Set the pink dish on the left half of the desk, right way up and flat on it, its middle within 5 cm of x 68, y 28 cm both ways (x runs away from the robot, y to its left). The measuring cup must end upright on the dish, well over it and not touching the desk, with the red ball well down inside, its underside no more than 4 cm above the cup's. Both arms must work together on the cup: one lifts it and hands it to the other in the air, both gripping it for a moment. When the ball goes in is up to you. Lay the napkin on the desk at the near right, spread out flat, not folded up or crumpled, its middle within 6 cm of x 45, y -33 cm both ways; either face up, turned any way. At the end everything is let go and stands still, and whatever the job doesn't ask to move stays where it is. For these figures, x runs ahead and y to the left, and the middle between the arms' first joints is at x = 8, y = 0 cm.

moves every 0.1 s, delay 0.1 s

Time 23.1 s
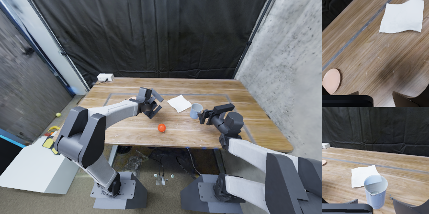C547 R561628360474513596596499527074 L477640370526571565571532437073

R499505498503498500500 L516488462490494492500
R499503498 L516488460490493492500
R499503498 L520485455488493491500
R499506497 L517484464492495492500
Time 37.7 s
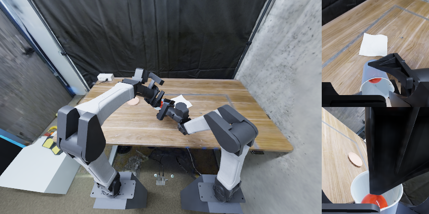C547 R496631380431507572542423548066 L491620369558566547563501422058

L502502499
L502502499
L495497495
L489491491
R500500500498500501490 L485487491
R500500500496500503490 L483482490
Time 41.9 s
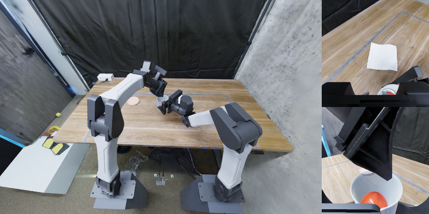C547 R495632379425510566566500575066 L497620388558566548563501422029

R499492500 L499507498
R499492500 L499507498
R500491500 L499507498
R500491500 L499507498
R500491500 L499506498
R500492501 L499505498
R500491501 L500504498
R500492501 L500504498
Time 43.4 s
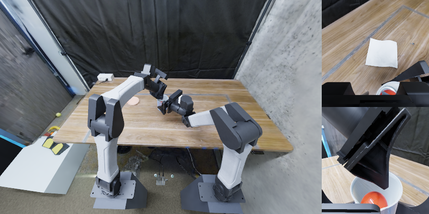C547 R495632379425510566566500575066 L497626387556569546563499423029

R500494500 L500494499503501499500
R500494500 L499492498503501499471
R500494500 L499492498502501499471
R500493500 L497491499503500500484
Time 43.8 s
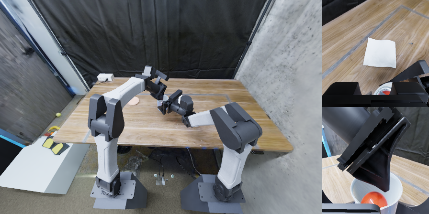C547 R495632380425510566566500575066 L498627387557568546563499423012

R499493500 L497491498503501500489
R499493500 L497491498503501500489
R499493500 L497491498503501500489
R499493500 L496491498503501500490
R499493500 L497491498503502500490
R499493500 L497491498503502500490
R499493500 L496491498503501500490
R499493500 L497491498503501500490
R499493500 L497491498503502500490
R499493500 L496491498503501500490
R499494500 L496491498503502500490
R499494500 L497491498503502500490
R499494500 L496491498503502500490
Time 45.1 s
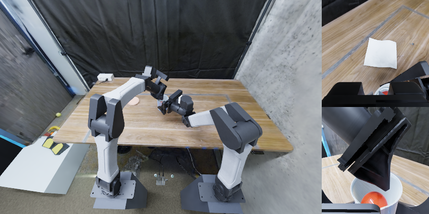C547 R495632380426510566566499575066 L498626387557568546564499423011

R499494500 L496491498503502500490
R499494500 L497491498503502500490
R499494500 L496491498503502500490
R499494500 L496491498503502500490
R499494500 L497491498
R499495500 L497492498
R500496500 L496492498
R500496500 L496493498
R499496500 L496493498
R499496500 L496493498
R499496500 L496493498
R500497500 L496494498
R500497500 L497494498
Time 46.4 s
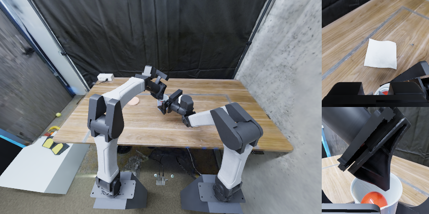C547 R495631380426509566566498575066 L498625387558567547564499423011

L497496498
L497498498
L497498498
L497498498
R499501500499500501514 L497498499
R499501500499500501509 L497498499
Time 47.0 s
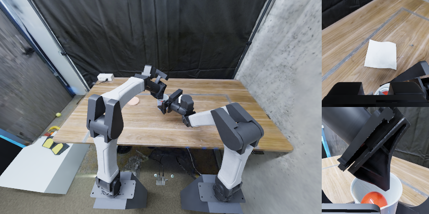C547 R495630380426509566566498575067 L498625387558567547564500423011

R499501500499500501507 L497498499
R500508500 L497497499
R502521500495500496500 L498496499
R502531498492500494500 L499496499
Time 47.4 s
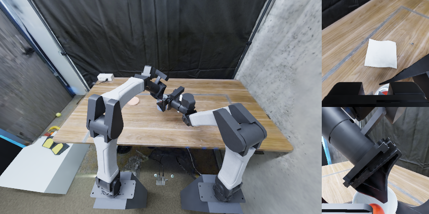C547 R494622380425500566566497575074 L497625387558567547562501422011

R502531498492501494500 L499495499
R502531499492501494500 L500495499
R507531496492501494500 L500495499
R511530493492501494500 L500495499
R520529484492501494500 L500495499
R530528476492501494500 L500495499
R535526475492504495500 L500495499
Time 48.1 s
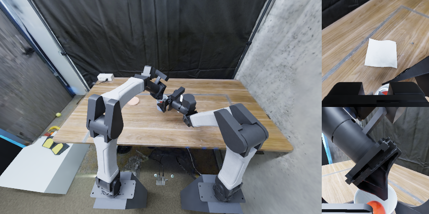C547 R498624377425502566566498575074 L497626387558567547562501422011

R534522479492506495500 L500495499
R529523488489510496471 L493495502500497499490
R527526495486514496471 L486496505500494499490
R525532502482518496485 L474496512500490499490
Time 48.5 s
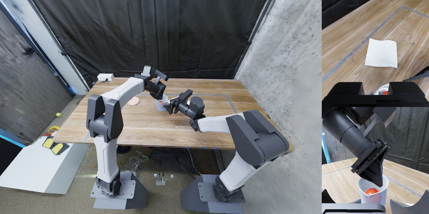C547 R505620373428501570570499572039 L496626387557567547563501422011

R526539505479520495506 L465496517500486499490
R525543505478520495500 L464496518501485500490
R523541505478520495500 L462496520501483500490
R523536506479520495500 L463496521502483500490
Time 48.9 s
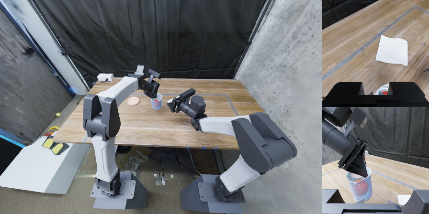C547 R511623375441510580580507559044 L484626392550568553573500432011

R521531506481519495500 L463496523502483500490
R519527505482519495500 L461496525502482500490
R519529504482519495500 L460497527502482500490
R520530503481519495500 L461497528503482499490
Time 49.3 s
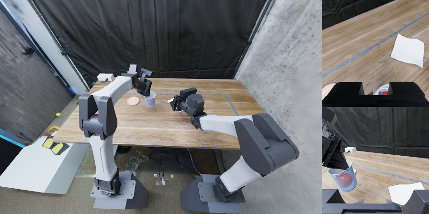C547 R515624379454518587589513544044 L471625397541568561583500445011

R521531503481519495500 L461500530503482500490
R522532502481519495500 L461505530501482500490
R521533501481519495500 L462507530500482500490
R520535500480519494500 L461507529500482500490
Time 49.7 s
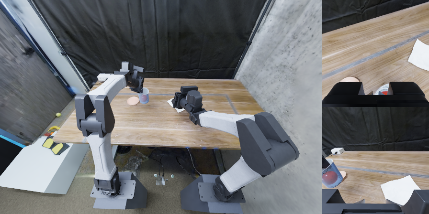C547 R520624382468525591594518528044 L458624404530567568591501459011

R521537499479519494500 L459507527500481500490
R521540499479519494500 L460507525500482500490
R523545499477520493500 L459511524499483500490
R524550499475521493500 L459515524498484499490
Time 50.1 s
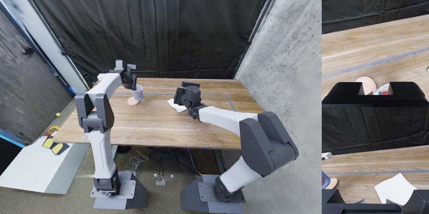C547 R524622386483531593597523511044 L446624411518565574597501475011

R521551496476518492500 L468516519498487499490
R523550494475519492500 L473521516497491500490
R526550494474521493500 L476525513497494500490
R528549496472524493500 L482522513498497500490
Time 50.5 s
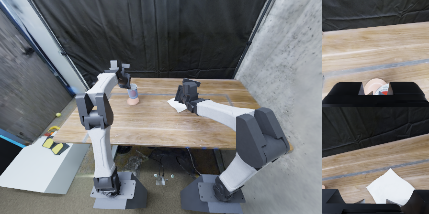C547 R528624389498542591597524491044 L436627416511566575599501485011

R530549495472525493500 L486521511
R532550493471526492500 L492514510
R534551490470526492500 L498508509
R536551488470526492500 L502505509
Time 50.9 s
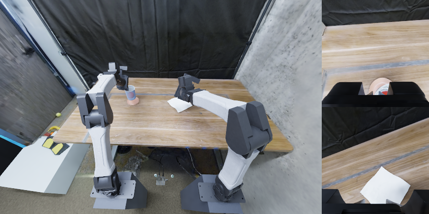C547 R531626394514555582591524468044 L431631416509567573599500488011

R537550486471525492500 L502505508
R535548482473521491500 L502505508
R531546480475518491500 L502505508
R528544478476515491500 L502505508
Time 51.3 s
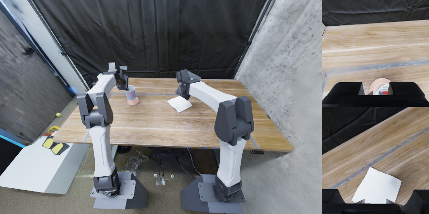C547 R537629397529565570583520447044 L431631416509567573599500488011

R526541480477514492500 L502505508
R526539482478513492500 L502505508
R523537482481510491500 L502505507
R522537481481509491500 L501505505
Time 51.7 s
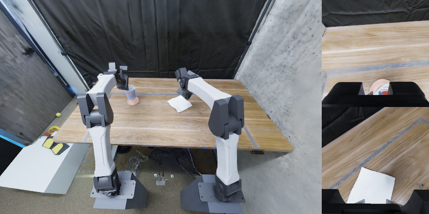C547 R540630398535571561576517437044 L431631418509567574599500488011

R522536481481509491500 L500503503
R519534483483507492500 L500500502
R519533482484505492500 L501499502
R518533480485503492500 L501499502
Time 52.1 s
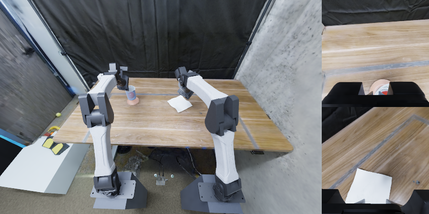C547 R541632397539574555572513432044 L431632418509567573599500488011

R515531483486502492500 L500499502
R514530485487501492500 L500499502
R514530486487501492500 L500499502
R514529486487501492500 L501499502
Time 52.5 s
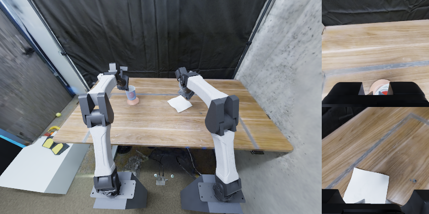C547 R542632396539574554572512431044 L431632418509567573599500488011

R513529487488501492500 L501499502
R513530487488501492500 L500499502
R513530487488501492500 L500499502
R513530487488501492500 L500499502
R513530487488501492500 L500499502
R513530487488501492500
R513530487488501492500
